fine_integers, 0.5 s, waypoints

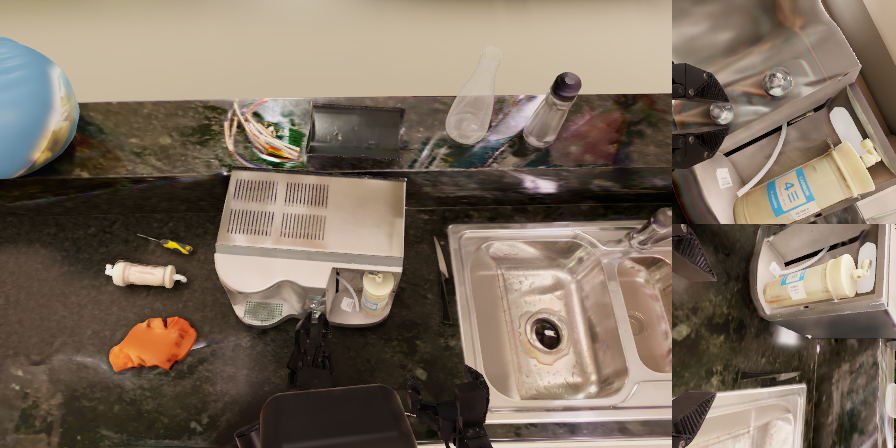R 268 -223 131, 80 13 -58, 14 -99 -1, 103. L 387 26 92, 100 -8 0, -7 -89 -46, 25. Camera 37 -3 1291, 44 -2 -90, -2 -100 1
26753,-22289,13137,-27206,-1882,-13948,10300,38707,2632,9199,-19619,5572,-20054,2549

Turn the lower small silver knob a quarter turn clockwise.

26753,-22289,13137,-27206,-1882,-13948,10300,38799,2359,9482,-15023,10470,-15830,1428
